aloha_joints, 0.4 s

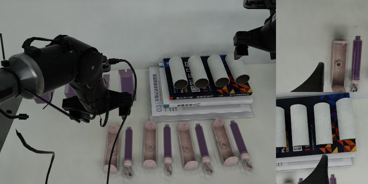R joints 11 102 -90 -6 54 15, 451 -238 207, 46 -1 -89, -4 -100 -1, 78. L joints -31 99 -74 6 55 -34, 340 124 127, 23 -4 -97, 1 -100 5, 79. Camera 12 29 565, 67 3 -74, -1 -100 -4
[-0.542, 1.722, -1.294, 0.107, 0.966, -0.600, 0.79, 0.185, 1.779, -1.567, -0.106, 0.951, 0.261, 0.79]

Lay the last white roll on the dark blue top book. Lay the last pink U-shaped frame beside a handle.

[-0.501, 1.666, -1.252, 0.099, 0.953, -0.566, 0.80, 0.185, 1.777, -1.563, -0.106, 0.944, 0.261, 0.80]
